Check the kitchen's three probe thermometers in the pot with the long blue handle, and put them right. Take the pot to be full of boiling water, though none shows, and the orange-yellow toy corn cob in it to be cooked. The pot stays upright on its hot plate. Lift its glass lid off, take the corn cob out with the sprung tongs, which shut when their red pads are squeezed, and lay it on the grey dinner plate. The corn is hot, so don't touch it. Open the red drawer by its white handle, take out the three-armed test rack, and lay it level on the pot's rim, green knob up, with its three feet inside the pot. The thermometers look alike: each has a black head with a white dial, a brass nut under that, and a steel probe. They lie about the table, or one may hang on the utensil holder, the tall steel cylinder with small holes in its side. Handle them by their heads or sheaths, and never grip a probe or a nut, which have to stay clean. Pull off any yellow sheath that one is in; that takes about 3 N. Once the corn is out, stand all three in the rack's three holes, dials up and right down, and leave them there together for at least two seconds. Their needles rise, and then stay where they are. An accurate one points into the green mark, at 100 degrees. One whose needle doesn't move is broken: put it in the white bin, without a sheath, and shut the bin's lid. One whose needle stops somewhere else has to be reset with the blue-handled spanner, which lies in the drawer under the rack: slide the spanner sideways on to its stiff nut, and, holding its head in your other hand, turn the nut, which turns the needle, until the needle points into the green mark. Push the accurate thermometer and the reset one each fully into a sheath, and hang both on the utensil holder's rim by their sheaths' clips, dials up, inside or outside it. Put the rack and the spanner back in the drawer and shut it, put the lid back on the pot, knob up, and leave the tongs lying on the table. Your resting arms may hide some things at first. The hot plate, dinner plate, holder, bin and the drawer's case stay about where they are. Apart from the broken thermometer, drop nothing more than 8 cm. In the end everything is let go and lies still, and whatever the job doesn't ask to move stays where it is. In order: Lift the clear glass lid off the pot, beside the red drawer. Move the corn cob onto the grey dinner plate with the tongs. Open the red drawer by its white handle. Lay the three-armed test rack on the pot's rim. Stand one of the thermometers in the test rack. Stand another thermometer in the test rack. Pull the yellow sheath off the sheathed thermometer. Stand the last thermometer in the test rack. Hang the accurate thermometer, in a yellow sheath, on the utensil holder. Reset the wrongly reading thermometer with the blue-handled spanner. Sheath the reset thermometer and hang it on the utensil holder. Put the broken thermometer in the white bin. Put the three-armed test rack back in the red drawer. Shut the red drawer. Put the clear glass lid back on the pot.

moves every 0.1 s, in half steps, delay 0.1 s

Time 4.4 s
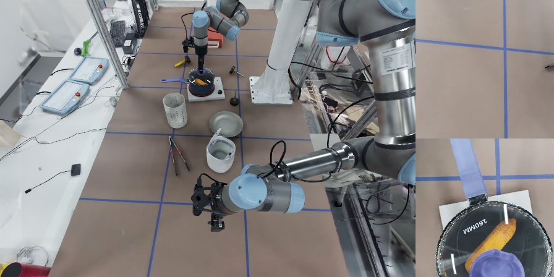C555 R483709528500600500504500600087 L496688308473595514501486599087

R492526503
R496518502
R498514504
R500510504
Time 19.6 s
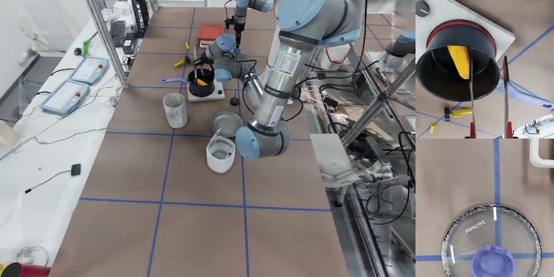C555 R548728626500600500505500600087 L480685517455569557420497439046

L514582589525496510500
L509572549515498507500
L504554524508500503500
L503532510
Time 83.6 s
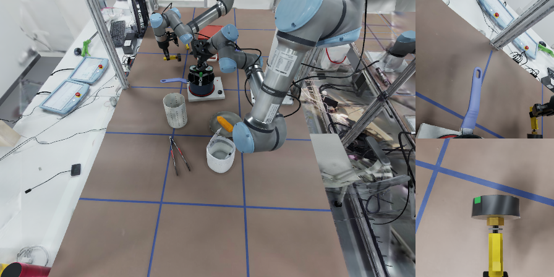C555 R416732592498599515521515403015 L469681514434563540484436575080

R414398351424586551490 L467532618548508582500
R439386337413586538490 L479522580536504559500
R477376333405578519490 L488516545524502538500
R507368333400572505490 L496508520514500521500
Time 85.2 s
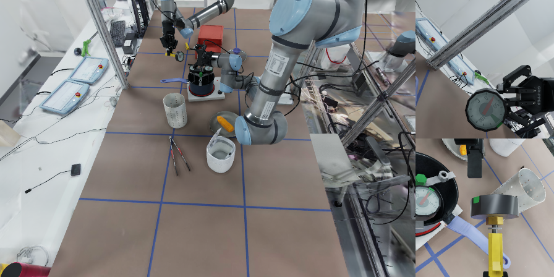C555 R436690540502574432443445439015 L465685529419526553513421559080

R498498504
R498498504
R496500504
hold
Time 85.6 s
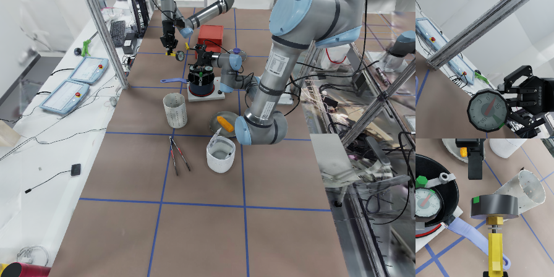C555 R436690541502574432443445439015 L465685529419526553513421559080

hold
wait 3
L478496496519494492500
L453490490537490483500
L434492498542488478500
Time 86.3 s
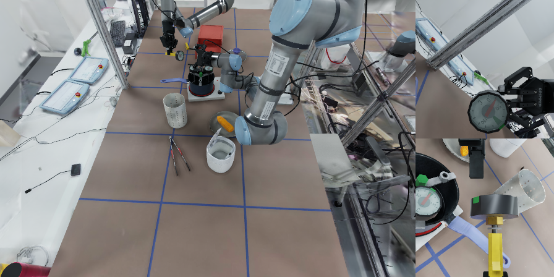C555 R435690541502574432443445439015 L464684528419526553511418557080

L421496509542490478500
L431500514531492483500
L445504517521496490500
L461504516512498495500
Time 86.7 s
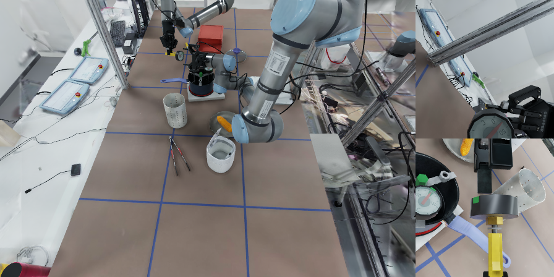C555 R435690541502574433443445439015 L455684529419524553502410543080

L471504515506498497500
L481504512
L489502509
L495502507500500500460
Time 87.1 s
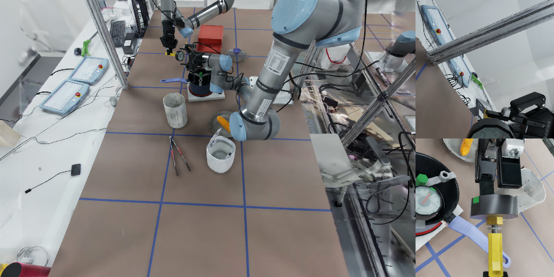C555 R435690541502574433443445439015 L452684530418523553500409541080

L498502504500500500460
L498500502500500500460
L500500502
L500500502500500500460
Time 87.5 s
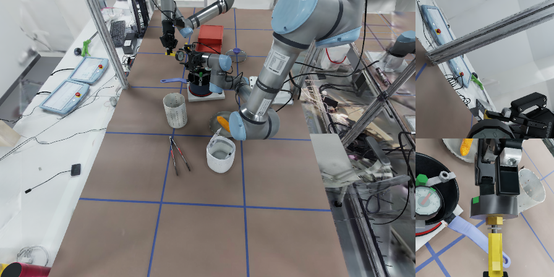C555 R435690541502574433443445439015 L452684530418523553500409541056

L500500502500500500460
L500500502500500500460
R496502502 L506498497500500500460
R489504507 L513496493
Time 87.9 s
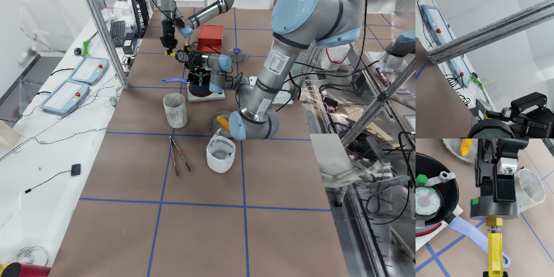C555 R435690541502574432443445439015 L452684530418523553500409541056

R477508514 L525494484
R466510523 L536490477
R455512532 L546486474
R449514537 L550484471
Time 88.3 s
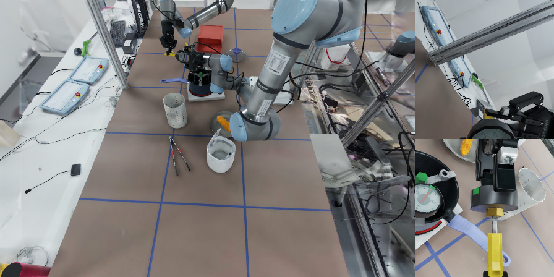C555 R433691542502574432443445439015 L454684528418523553500409541056

R447514537 L553484469
R445514537 L553486469
R457510530 L542488476
R470506523 L531494483
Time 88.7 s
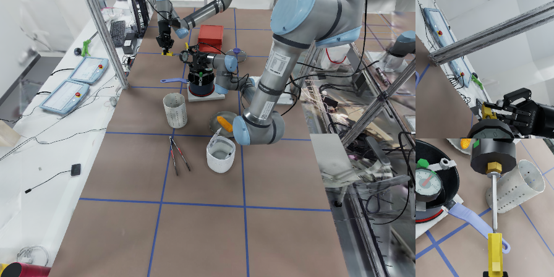C555 R428693546502574432443445439015 L460682525418523553500409541056

R481502516 L519498490
R489498509 L512500495
R491498507 L508500497
R493498507 L506500497
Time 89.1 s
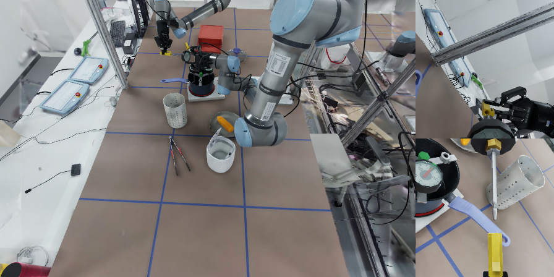C555 R426693547502574432443445439015 L462681524418523553500409541056

R494498505 L504502500
R496498504
hold
hold
